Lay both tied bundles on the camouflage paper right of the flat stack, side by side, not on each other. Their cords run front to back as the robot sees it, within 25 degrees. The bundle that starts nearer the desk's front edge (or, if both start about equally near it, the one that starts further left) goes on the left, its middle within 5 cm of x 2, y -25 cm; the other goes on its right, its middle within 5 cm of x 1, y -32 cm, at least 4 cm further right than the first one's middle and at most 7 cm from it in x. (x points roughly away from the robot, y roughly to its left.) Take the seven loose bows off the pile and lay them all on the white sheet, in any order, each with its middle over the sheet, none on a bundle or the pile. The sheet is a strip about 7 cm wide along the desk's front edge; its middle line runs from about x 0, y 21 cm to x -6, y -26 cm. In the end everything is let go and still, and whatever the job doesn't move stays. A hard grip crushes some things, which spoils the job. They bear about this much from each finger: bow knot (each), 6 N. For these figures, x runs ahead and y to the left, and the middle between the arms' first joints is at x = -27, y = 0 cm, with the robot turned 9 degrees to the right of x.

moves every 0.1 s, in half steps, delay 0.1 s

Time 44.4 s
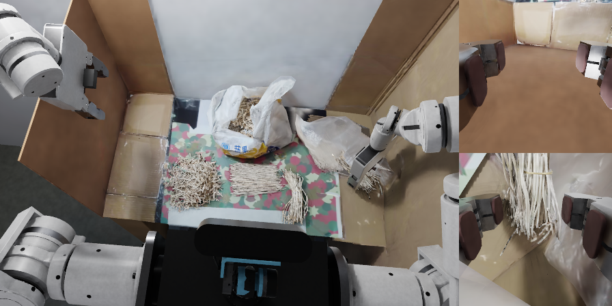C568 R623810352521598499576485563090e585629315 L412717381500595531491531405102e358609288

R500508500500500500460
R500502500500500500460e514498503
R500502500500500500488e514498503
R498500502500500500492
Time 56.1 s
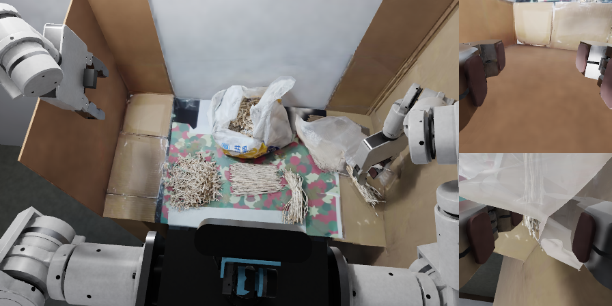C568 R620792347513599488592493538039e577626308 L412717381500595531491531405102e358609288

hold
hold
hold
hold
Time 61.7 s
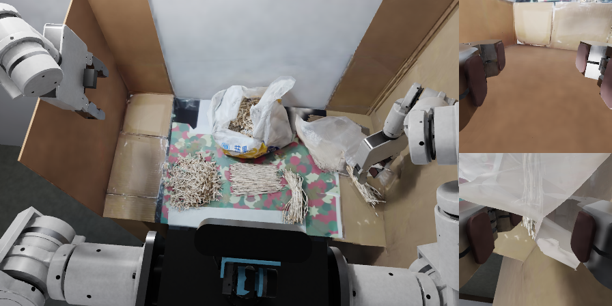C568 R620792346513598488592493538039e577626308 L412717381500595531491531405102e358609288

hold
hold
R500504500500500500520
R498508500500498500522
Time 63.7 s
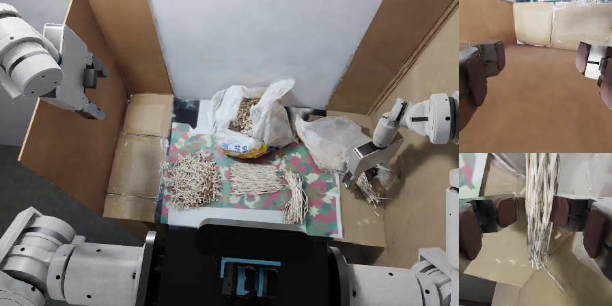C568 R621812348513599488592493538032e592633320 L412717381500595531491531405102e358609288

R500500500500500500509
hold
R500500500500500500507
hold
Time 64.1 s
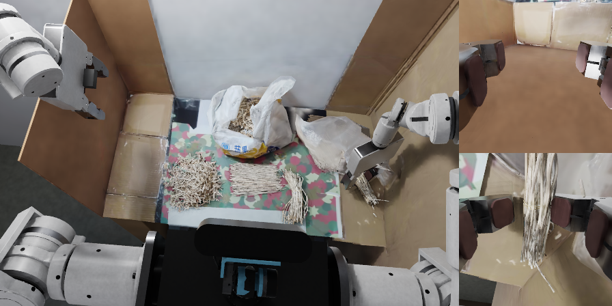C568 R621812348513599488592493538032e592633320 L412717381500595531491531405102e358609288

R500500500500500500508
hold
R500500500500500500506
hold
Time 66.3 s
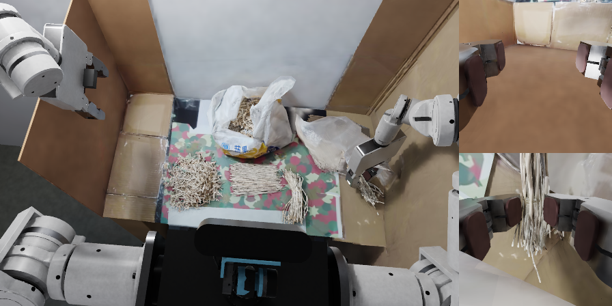C568 R619805347513598487593493537031e591629317 L412717381500595531491531405102e358609288

R471462470494504499500e492474475
R500500500500500500500
R500500500500500500500
R493492491
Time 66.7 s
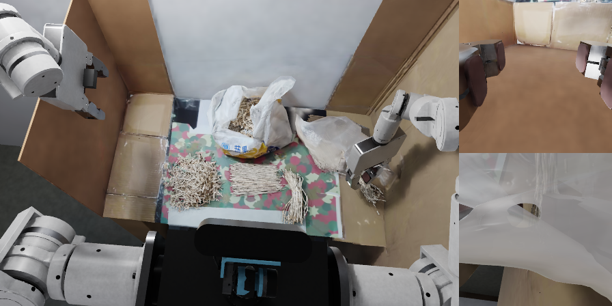C568 R617801344513598485593493536031e589626313 L412717381500595531491531405102e358609288

R494494497
hold
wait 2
R506498501e484504499
R517490509500498496500e447516494
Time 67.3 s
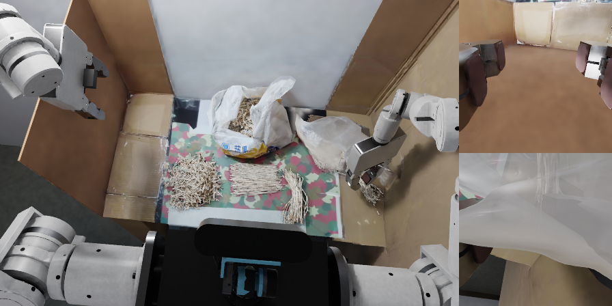C568 R618800344513598485593493536031e585627312 L412717381500595531491531405102e358609288

R526480522503494494500e419524487
R521480528505494494500e431520486
R511490513e469510493
R504498504
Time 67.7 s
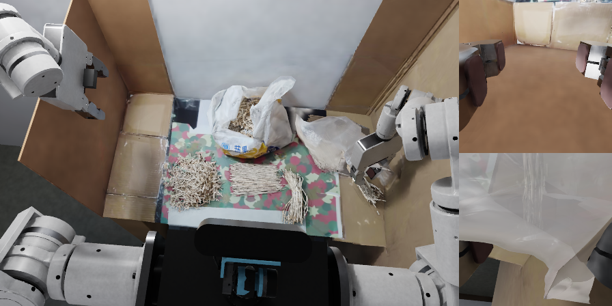C568 R621797347517598487592489538031e576630311 L412717381500595531491531405102e358609288

hold
hold
hold
R500502500500500500524
R500502500500500500524
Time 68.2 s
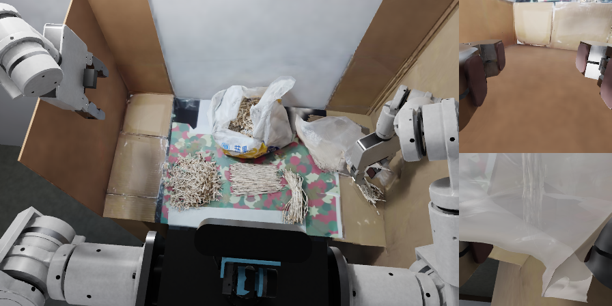C568 R621797347517598487592489538051e578629311 L412717381500595531491531405102e358609288

R500504500500500500531e532486503
R500504500500500500523e543484504
R496508500500500502508
R498510500
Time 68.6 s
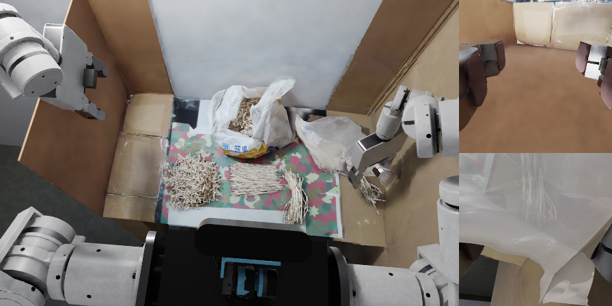C568 R621798347517598487592489538079e582628313 L412717381500595531491531405102e358609288

R502530500
R504548502e539518529
R506558499e545522536
R504562500
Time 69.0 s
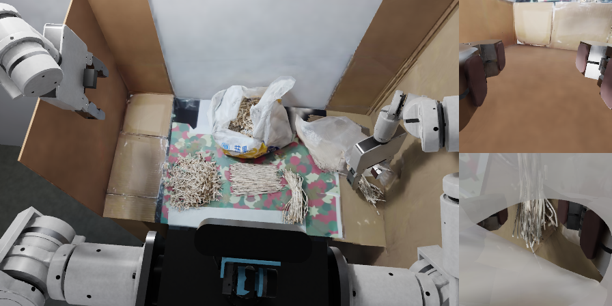C568 R622808348517598488592489538078e586632317 L412717381500595531491531405102e358609288

R502544498
R500522496
R500510500500500500460
R500506500500500500460e520500504
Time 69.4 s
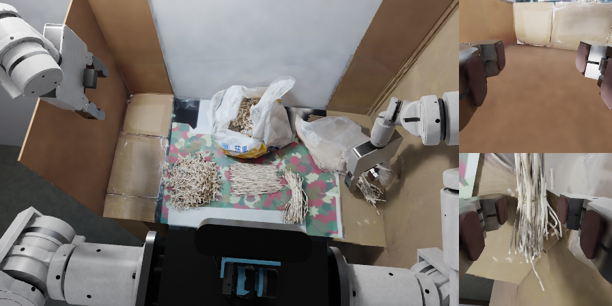C568 R622812347517598487592489538039e590634320 L412717381500595531491531405102e358609288

R500504500500500500482e520498504
R498502502500500502485
hold
R500502500500500500511
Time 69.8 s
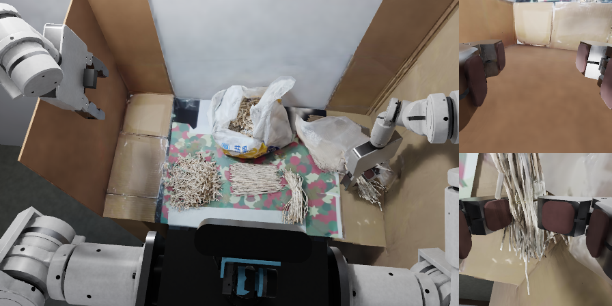C568 R622813348516598487592489538017e591634321 L412717381500595531491531405102e358609288

hold
R500500500500500500506
hold
R500500500500500500505
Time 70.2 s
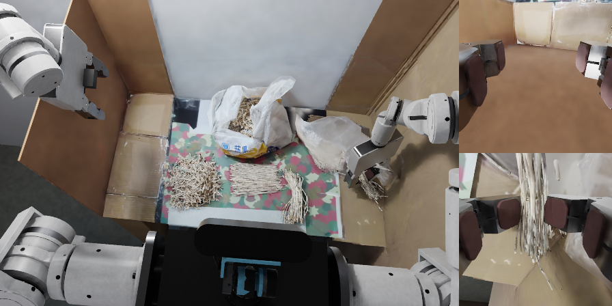C568 R623812349517598488592489538018e592634320 L412717381500595531491531405102e358609288

hold
hold
hold
hold
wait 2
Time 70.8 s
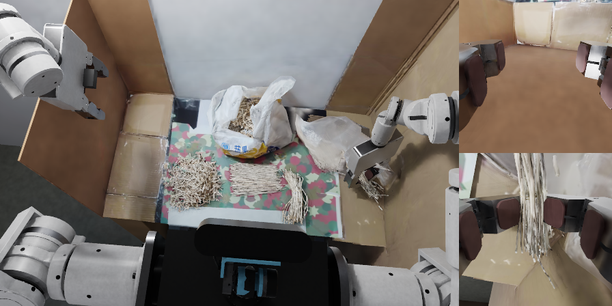C568 R623812349517598488592489538017e592634320 L412717381500595531491531405102e358609288

hold
hold
hold
hold
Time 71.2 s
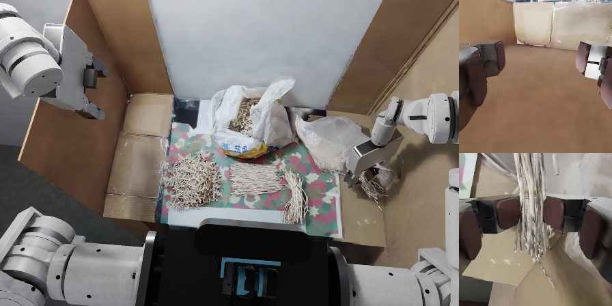C568 R623812349517598488592489538017e592634320 L412717381500595531491531405102e358609288

hold
hold
hold
hold
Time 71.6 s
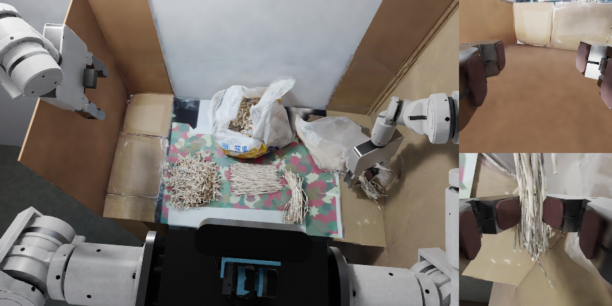C568 R623812349517598488592489538017e592633320 L412717381500595531491531405102e358609288

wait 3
R500496500
R500492500
R500480500
R500468498
R494466497500502500500
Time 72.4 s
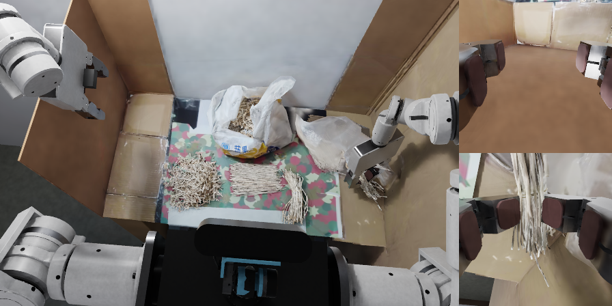C568 R622808348516598488592489538017e591631318 L412717381500595531491531405102e358609288

R487468491e504476482
R478482480498506500500e501482486
R470492473496508500500
R467498469496508500500
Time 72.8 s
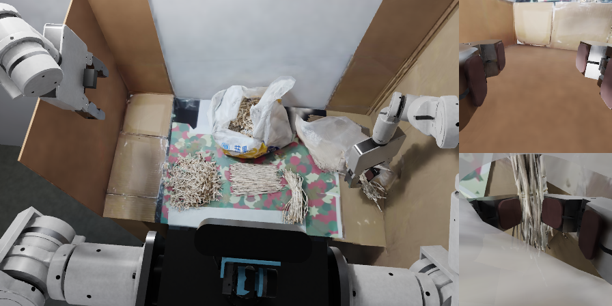C568 R619804344516598485593490534017e590628315 L412717381500595531491531405102e358609288

R465500465496508500500
R471500470496508498500
R478500478496506498500e506496499
R489500489e522492502
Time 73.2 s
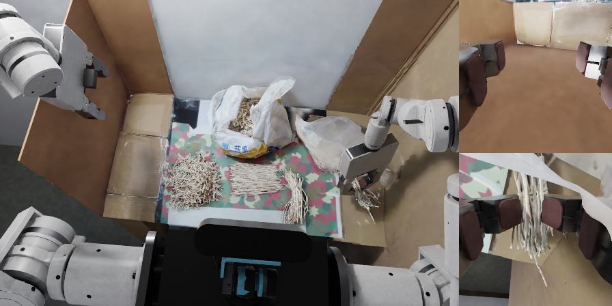C568 R612804337516597481595490529017e587628314 L412717381500595531491531405102e358609288

R494500497
hold
hold
hold
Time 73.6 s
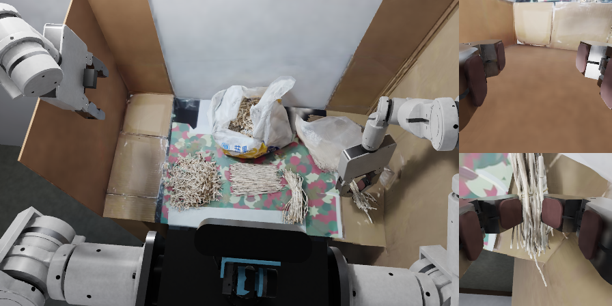C568 R612804337515597481595491528017e588627314 L412717381500595531491531405102e358609288

hold
R490500499500504502500
R482500498500506502500
R455500494500516502500
R431500488498526504500
R419500487496528504500e496502502
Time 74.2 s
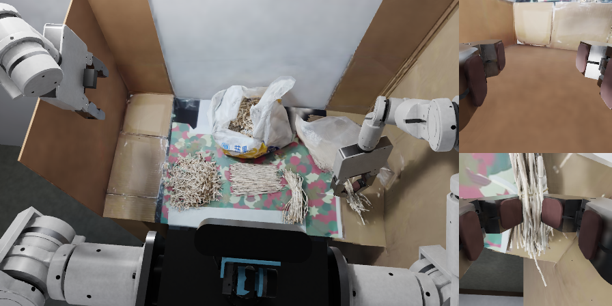C568 R603804336511597479598493517017e587627314 L412717381500595531491531405102e358609288

R415500487498530504500e500500502
R419500487499526506500
R429500488499524506500
R459516493498514502500
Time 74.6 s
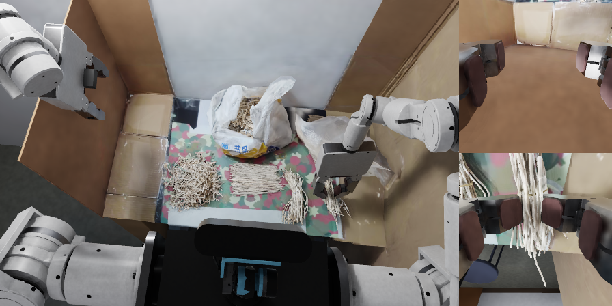C568 R586804334503597477600496496017e586628315 L412717381500595531491531405102e358609288

R484530497500506500500
R494542497e524524528
R498546496e531530533
R498532496
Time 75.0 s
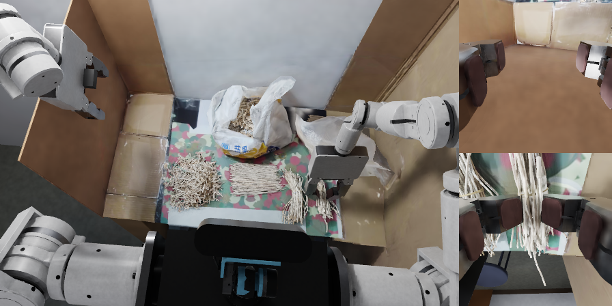C568 R584812332502597476600496493017e587631317 L412717381500595531491531405102e358609288

R500500500
R500500500
R504490496
R500486498
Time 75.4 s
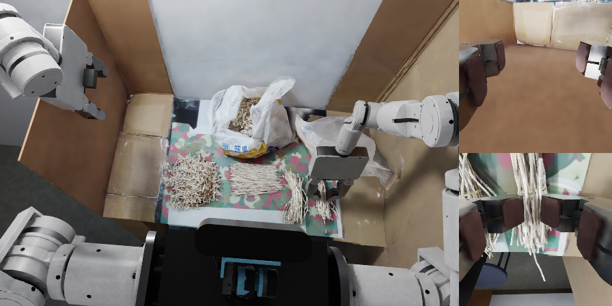C568 R585810333502597477600496493017e588631318 L412717381500595531491531405102e358609288

R500488498
R500496502
hold
hold
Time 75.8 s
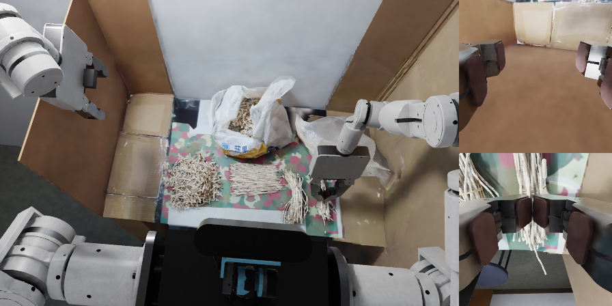C568 R585809333502597477600496493017e589630317 L412717381500595531491531405102e358609288

hold
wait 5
R500484500
R500470500
R497434508500500498520
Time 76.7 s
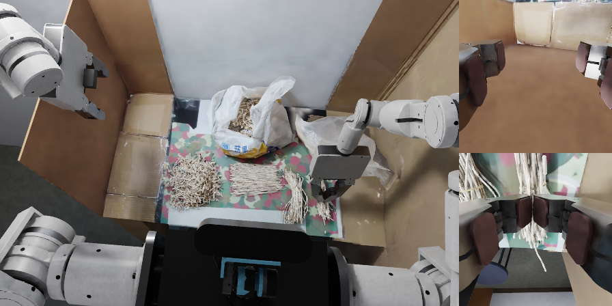C568 R585806333502597477600496493017e588627315 L412717381500595531491531405102e358609288

R493404515500500498520
R487410533502500500533e507458461
R482426546502500500526e512476481
R483454536502500500516
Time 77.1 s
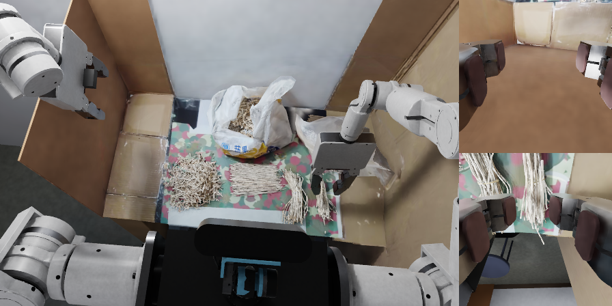C568 R582787338503597476600496493066e588621308 L412717381500595531491531405102e358609288

R488476523502500500506
R495492510
R498498504e510500503
Re510498503
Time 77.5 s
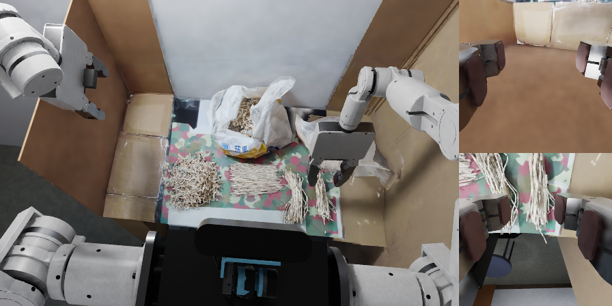C568 R581785340503597476600495493070e588620308 L412717381500595531491531405102e358609288

hold
hold
hold
hold
